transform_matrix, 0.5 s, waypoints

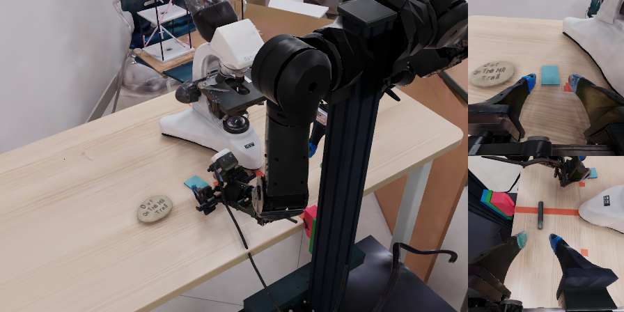R 171 -92 71, -4 71 -70, 100 5 0, 40. L 292 134 27, 94 14 -31, 15 -99 0, 59. Camera -564 646 953, 63 -43 -65, -57 -82 0
right matrix: -0.031 0.999 -0.037 0.171 0.700 0.048 0.712 -0.092 0.713 -0.004 -0.701 0.071; gripper: 0.040
left matrix: 0.312 0.146 0.939 0.292 0.046 -0.989 0.138 0.134 0.949 0.000 -0.315 0.027; gripper: 0.059

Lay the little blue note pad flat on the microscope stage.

right matrix: -0.031 0.999 -0.038 0.171 0.700 0.049 0.713 -0.092 0.714 -0.004 -0.701 0.071
left matrix: 0.284 0.124 0.951 0.297 0.038 -0.992 0.118 0.138 0.958 0.003 -0.287 0.013
